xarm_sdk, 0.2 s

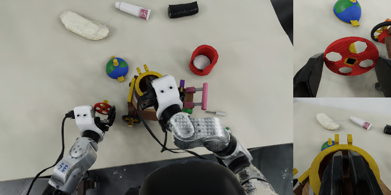R 337 9 186, 91 31 -27, 32 -95 0, 8. L 325 154 60, 86 -26 -43, -15 -95 28, 60. Camera 94 49 686, 37 -5 -93, -13 -99 0
right.set_servo_cartesian([337.3, 9.2, 185.6, 179.1, -74.5, 19.6])
right.set_gripper_position(83)
left.set_servo_cartesian([325.1, 153.7, 59.6, 146.9, -59.2, 20.3])
left.set_gripper_position(627)

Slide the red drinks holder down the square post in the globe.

right.set_gripper_position(0)
left.set_servo_cartesian([296.5, 141.0, 78.2, 136.2, -68.7, 21.9])
left.set_gripper_position(202)
